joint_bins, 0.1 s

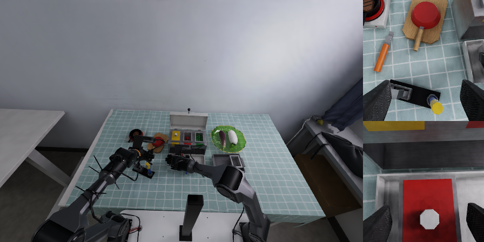R joints 56 123 -87 -41 46 84, 350 47 59, 56 -2 -83, -2 -100 1, 77. L joints -17 65 -49 7 44 -14, 293 228 203, 58 -6 -82, -12 -99 -1, 71. Camera -110 38 865, 70 0 -71, 2 -100 2

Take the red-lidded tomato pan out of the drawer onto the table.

128 128 128 128 128 128 184 128 128 128 128 128 128 180
